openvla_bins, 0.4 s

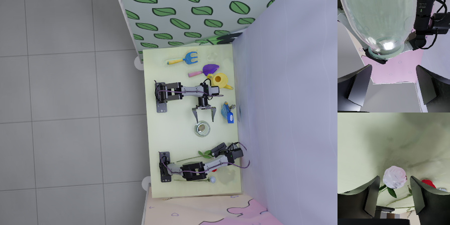R 305 280 1985, -4 -1 100, 52 86 3, 60. L 218 47 1813, 9 99 12, 100 -9 -4, 87. Camera 2007, 3 -1 -100

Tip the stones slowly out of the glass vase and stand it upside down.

128 130 100 135 141 133 177 129 128 127 129 131 128 255
